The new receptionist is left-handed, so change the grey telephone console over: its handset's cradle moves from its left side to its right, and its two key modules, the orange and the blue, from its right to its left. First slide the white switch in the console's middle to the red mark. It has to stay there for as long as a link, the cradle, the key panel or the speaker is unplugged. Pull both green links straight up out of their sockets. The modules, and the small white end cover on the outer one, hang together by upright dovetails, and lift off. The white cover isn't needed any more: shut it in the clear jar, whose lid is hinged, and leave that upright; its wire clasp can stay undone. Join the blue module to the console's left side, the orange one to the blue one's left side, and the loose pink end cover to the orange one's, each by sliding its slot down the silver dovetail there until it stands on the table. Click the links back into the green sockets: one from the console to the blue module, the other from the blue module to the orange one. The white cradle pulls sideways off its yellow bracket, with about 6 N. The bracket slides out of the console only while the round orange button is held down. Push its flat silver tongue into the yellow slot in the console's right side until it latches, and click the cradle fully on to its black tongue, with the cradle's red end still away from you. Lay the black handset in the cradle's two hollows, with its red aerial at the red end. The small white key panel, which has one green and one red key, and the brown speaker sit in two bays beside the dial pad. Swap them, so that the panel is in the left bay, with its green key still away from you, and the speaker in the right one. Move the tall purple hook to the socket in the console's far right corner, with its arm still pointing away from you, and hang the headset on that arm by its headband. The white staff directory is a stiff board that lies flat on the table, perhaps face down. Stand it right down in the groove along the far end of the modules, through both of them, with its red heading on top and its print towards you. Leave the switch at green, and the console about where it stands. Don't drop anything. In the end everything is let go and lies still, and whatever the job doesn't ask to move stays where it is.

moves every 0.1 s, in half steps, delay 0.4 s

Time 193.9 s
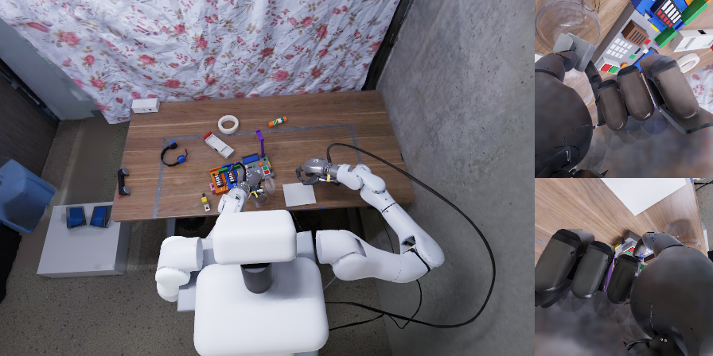C562 R531784399467594489532500405000e614726301 L485792393501600502484499599006e416768287

L498518500
L496512499
L497514497
L498516500
L498518500
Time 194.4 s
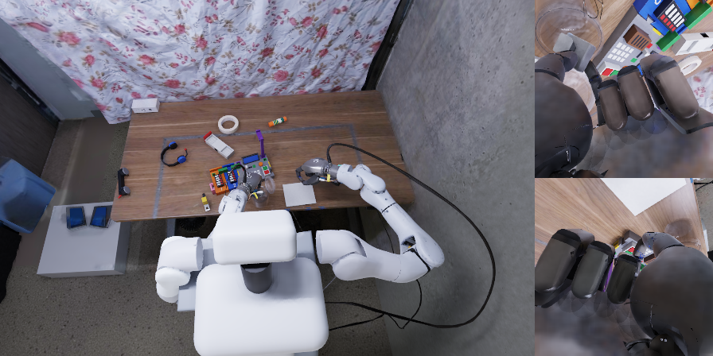C562 R531784399467594489532500405000e614726301 L485795393501600502484499599006e416768286

L498518500
L497512497
L497514497
L498516500
L498518500
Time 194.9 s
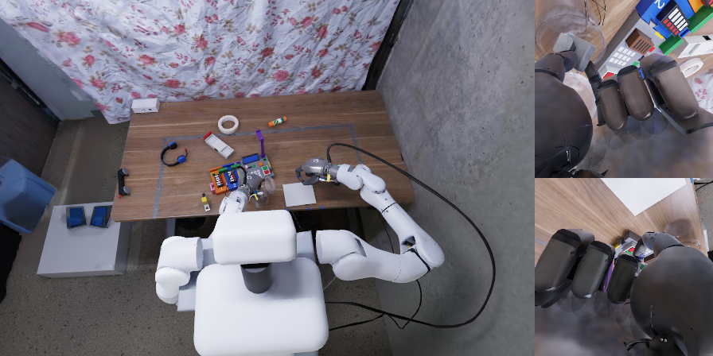C562 R531784399467594489532500405000e614726301 L485798394501600502484499599006e416768285

L498518500
L498512500
L497512497
L499514498
L497516497
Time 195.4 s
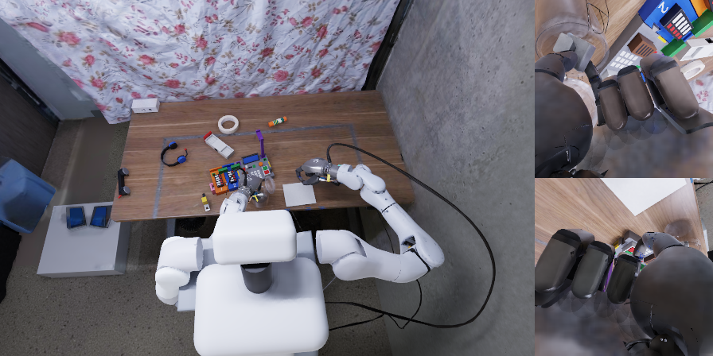C562 R531784399467594489532500405000e614726301 L485802393501600502484499599006e416767284

L498516500
L498516500
L498514500
L499514498
L499516498
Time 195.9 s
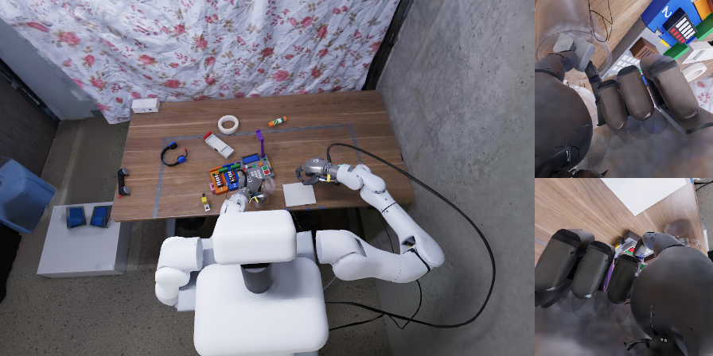C562 R531784399467594489532500405000e614726301 L485804393501600502484499599006e415767283

L500500500500500500497
L500500500
hold
hold
L500500500500500500514
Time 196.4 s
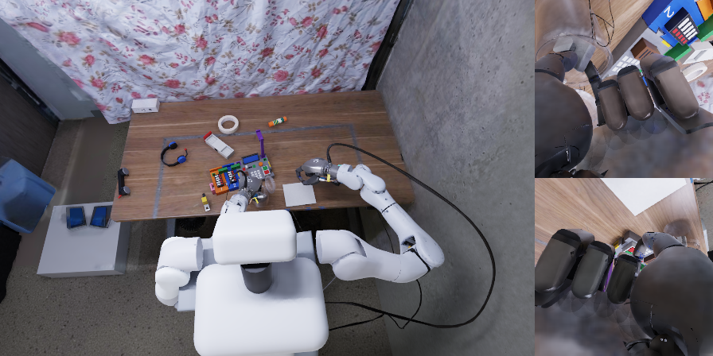C562 R531784399467594489532500405000e614726301 L485806394501600503484497599006e415767283

L500498500500500500514
L500498500500500500508
hold
hold
hold
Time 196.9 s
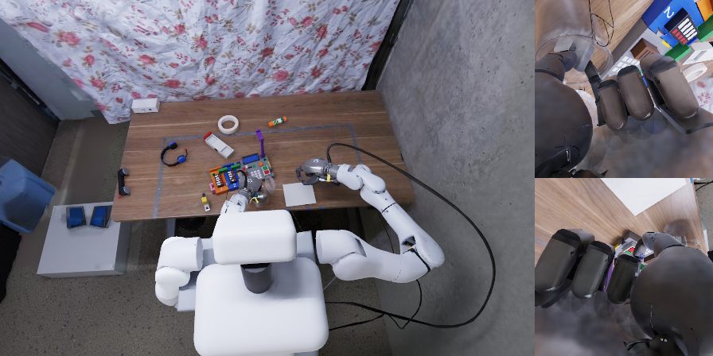C562 R531784399467594489532500405000e614726301 L485805394501600503484498599010e415767283

hold
R470506505 L499476498
R442512511 L499450498
R445508506 L503448505
R443508507 L491460510
